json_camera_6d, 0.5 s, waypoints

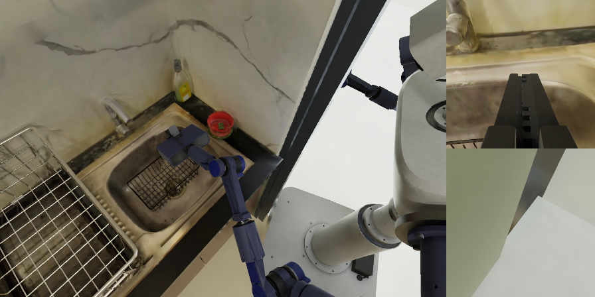R 230 -295 1078, -84 -11 52, 28 -92 26, 82. L -196 -54 835, -63 -39 67, 74 -55 38, 0. Camera 946, 0 -53 -85
{"right": {"position": [0.230, -0.295, 1.078], "rotation": [-0.457, -0.366, -0.811, 0.278, -0.925, 0.260], "gripper": 0.082}, "left": {"position": [-0.196, -0.054, 0.835], "rotation": [-0.226, -0.739, -0.635, 0.742, -0.553, 0.379], "gripper": 0.000}}

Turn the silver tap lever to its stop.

{"right": {"position": [0.230, -0.295, 1.078], "rotation": [-0.457, -0.366, -0.811, 0.278, -0.925, 0.260], "gripper": 0.082}, "left": {"position": [-0.299, -0.060, 0.855], "rotation": [-0.162, -0.660, -0.734, 0.690, -0.607, 0.394], "gripper": 0.000}}
